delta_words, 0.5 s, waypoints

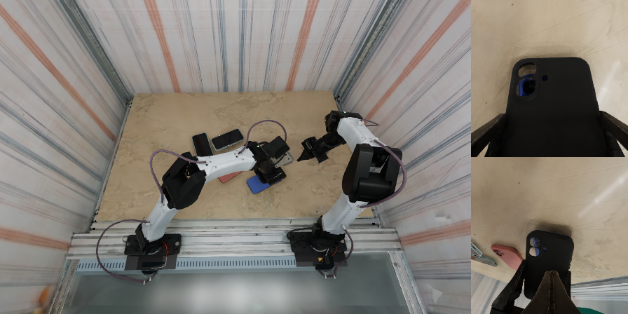R 259 748 416, -53 85 -5, 46 23 -86, 0. L 150 792 381, 37 91 18, 47 -1 -88, 75. Camera 849, 0 87 50, 100 0 0

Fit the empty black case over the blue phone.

R left 1 ccw 1 L left 17 down 18 near 7 tipaway 0 close 20
